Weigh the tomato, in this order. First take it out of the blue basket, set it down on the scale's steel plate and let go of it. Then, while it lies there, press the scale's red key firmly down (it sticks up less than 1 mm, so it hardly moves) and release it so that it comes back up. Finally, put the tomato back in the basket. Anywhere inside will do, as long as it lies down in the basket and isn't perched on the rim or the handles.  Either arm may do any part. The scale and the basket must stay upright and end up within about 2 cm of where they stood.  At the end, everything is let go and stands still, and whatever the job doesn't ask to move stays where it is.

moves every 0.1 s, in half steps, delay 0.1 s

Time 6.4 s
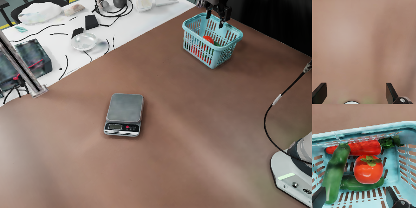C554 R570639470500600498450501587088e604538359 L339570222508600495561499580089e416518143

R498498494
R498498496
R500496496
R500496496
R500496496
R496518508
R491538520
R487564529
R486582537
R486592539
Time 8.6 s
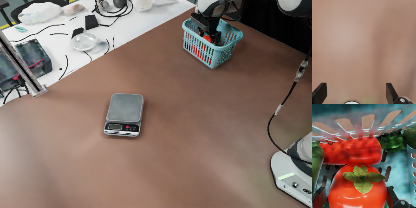C554 R568672475500600499450501587088e600553371 L339570222508600495561499580089e416518143

R495524512
R493522512
R493520514
R493518514
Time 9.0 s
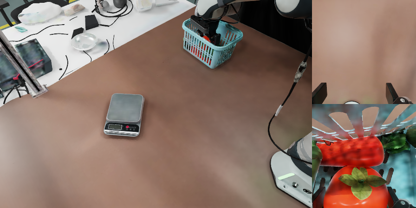C554 R568676475500600498450501587088e599554372 L339570222508600495561499580089e416518143

R493516514
R493512514500500500460
R493508512500500500460
R493506512500500500460
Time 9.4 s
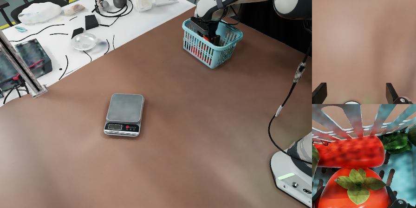C554 R568677475500600498450501587083e599555373 L339570222508600495561499580089e416518143

R496508510500500500460
R496508510500500500460
R496508510500500500460
R496508510
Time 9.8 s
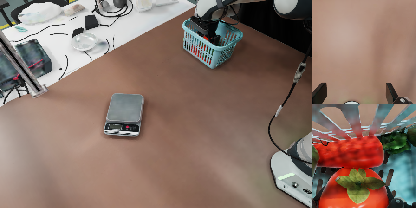C554 R568677475500600499450501587080e599555373 L339570222508600495561499580089e416518143

R496508510
R496508510
R496508510
R496508508
R498508506
R498508504
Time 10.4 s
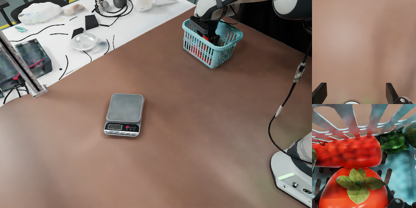C554 R568677476499600499450501587080e599556373 L339570222508600495561499580089e416518143

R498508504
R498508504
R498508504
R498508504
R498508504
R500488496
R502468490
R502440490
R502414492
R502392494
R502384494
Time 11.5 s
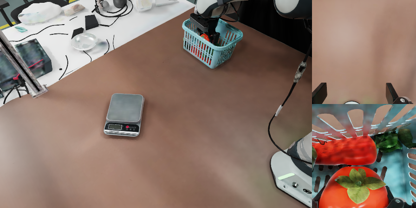C554 R567674477499600500450499587080e599555373 L339570222508600495561499580089e416518143

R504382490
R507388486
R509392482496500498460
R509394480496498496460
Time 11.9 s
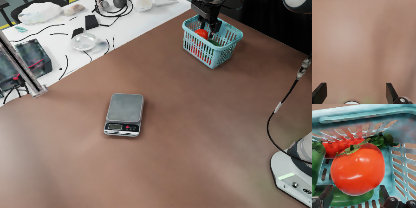C554 R566657479498600501450498587067e601549369 L339570222508600495561499580089e416518143

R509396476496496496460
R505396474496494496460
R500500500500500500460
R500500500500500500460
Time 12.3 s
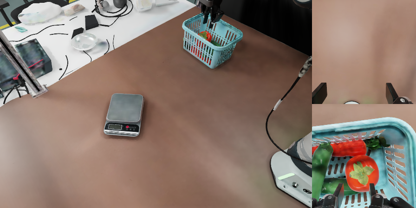C554 R565644479497600501449498586036e602545366 L339570222508600495561499580089e416518143

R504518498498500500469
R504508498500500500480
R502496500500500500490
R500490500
